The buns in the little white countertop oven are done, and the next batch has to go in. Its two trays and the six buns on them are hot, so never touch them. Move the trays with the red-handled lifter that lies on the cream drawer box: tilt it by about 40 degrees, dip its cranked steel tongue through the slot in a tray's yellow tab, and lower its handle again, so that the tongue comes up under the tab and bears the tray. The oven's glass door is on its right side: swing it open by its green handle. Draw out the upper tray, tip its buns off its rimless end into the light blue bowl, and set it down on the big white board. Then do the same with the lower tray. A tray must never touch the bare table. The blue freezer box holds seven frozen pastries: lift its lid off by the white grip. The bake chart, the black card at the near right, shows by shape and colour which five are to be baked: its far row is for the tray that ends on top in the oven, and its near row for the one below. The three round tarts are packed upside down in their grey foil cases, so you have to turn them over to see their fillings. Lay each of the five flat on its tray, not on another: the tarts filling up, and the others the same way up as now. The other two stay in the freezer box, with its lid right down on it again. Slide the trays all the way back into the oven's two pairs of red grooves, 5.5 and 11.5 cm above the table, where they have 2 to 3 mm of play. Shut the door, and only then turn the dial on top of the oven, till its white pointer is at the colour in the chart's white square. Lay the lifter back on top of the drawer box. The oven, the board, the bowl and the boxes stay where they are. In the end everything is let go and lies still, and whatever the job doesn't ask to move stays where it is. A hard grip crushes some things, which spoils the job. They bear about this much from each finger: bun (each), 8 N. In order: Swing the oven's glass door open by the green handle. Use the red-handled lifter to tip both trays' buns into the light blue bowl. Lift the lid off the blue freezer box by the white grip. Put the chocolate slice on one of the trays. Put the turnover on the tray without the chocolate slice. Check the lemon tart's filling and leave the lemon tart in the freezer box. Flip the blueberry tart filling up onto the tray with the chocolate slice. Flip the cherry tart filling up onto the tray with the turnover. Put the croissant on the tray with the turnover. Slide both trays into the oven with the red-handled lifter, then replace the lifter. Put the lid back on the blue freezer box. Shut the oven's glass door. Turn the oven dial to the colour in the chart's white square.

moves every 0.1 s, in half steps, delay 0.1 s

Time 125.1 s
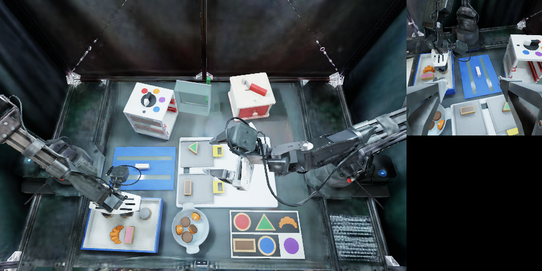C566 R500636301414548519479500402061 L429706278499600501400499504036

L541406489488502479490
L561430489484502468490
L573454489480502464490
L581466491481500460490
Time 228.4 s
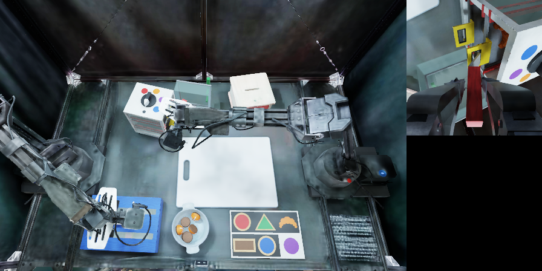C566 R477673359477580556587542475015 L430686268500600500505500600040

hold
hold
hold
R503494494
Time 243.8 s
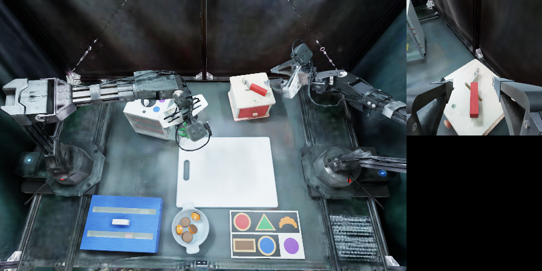C566 R555663385426548548446500416045 L483676343503600500586498551017

L493428507499504504519
L488422512500508502519
L489430514500508500511
L476456528500518500500
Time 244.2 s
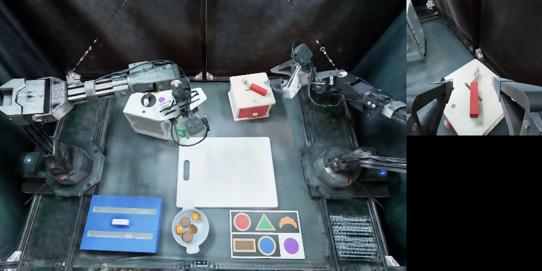C566 R555663385426548548446500416045 L481663343500600500589500547035

L460478541500528500500
L448494547500534500500
L442506548500534502500
L443510546500534502500
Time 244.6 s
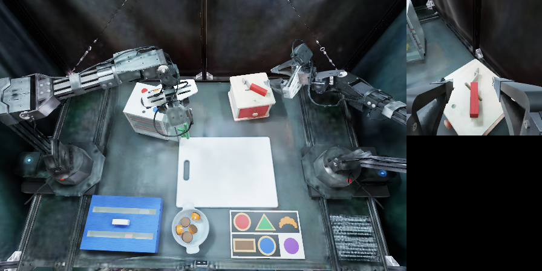C566 R555663385426548548446500416045 L473659349502600500597499526035

L443510546500534502500
L441510546499536504500
L441512546499536504500
L445512545499532504500
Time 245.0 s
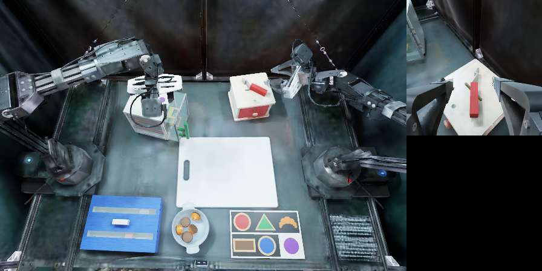C566 R555663385426548548446500416045 L463659356502600500600498500035

L452512540499526504500
L462514531499520504500
L476514522499512504500
L480514519499510504500
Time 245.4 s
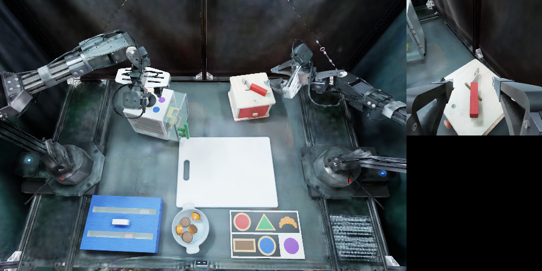C566 R555663385426548548446500416045 L457659361502600500599498485035

L481514517499510504500
L478514518497508506500
L480514519497508506500
L481516517497506506500
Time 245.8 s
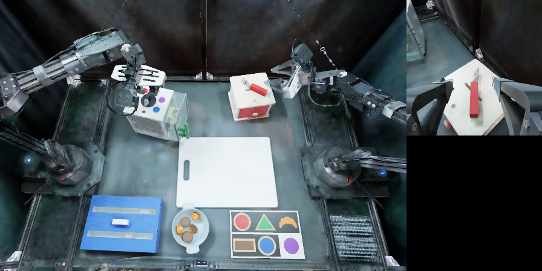C566 R555663385426548548446500416045 L454659363502600501597498478035

L481516517497506506500
L483514515497506506500
L488516512497504506500
L490516510
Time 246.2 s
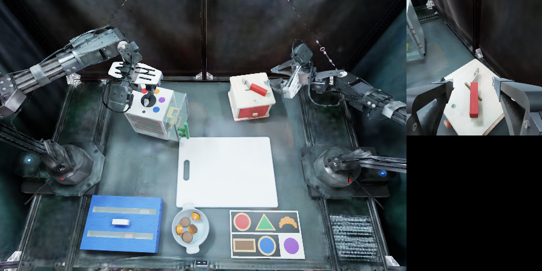C566 R555663385426548548446500416045 L452659364502600501596498473035

L495516507
L495514507
L497514507
L495514507
L497514506
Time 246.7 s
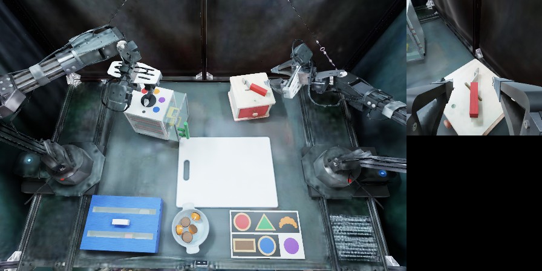C566 R555663385426548548446500416045 L451659365502600500596498473035

L499510504
L500508502
L500504500
hold
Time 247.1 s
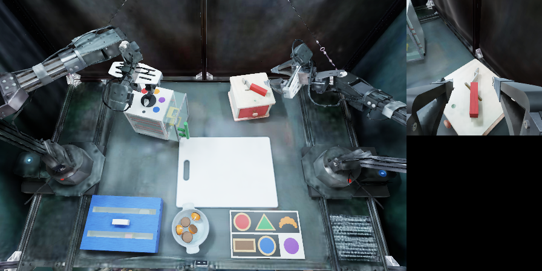C566 R555663385426548548446500416045 L451660365500600500596500473035

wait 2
L500526500
L500552500497500504500
L502560502
L500554500
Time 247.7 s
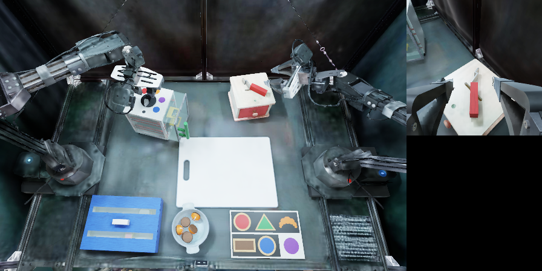C566 R555663385426548548446500416045 L451668365498600498596501473035

L498524500502500498500
L498500500503500494500
L498494498
L500494500
